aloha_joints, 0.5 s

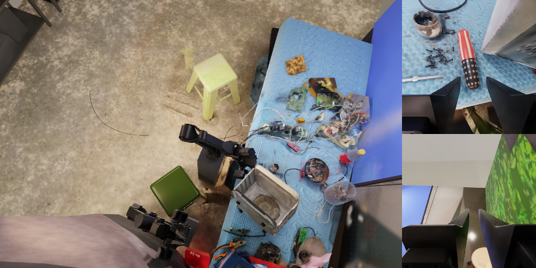R joints 1 4 51 -1 1 0, 46 -229 521, 69 0 73, 1 -100 -1, 15. L joints 9 51 10 -7 18 3, 236 213 24, 67 -21 -71, -9 -98 20, 39. Camera 72 -128 1578, -11 27 -96, 92 38 0
[0.158, 0.892, 0.171, -0.130, 0.315, 0.055, 0.46, 0.013, 0.064, 0.888, -0.013, 0.010, 0.004, 0.17]

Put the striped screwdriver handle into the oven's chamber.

[0.139, 0.986, 0.144, 0.008, 0.303, 0.039, 0.45, 0.013, 0.064, 0.888, -0.013, 0.010, 0.004, 0.17]
